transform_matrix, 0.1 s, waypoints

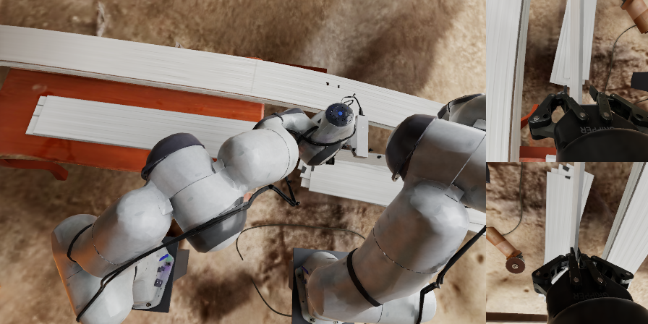R 417 -655 25, 9 12 -99, 100 -4 9, 9. L 429 -320 23, 7 -24 -97, -100 4 -8, 58. Camera 90 -23 948, 28 2 -96, 8 -100 0
right matrix: 0.029 0.995 0.091 0.417 0.992 -0.040 0.123 -0.655 0.126 0.087 -0.988 0.025; gripper: 0.009
left matrix: -0.059 -0.996 0.070 0.429 -0.971 0.041 -0.235 -0.320 0.232 -0.082 -0.969 0.023; gripper: 0.058

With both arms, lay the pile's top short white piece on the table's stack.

right matrix: 0.030 0.996 0.081 0.417 0.993 -0.039 0.110 -0.656 0.112 0.077 -0.991 0.023; gripper: 0.001
left matrix: -0.058 -0.995 0.078 0.429 -0.970 0.038 -0.240 -0.320 0.236 -0.090 -0.968 0.024; gripper: 0.057
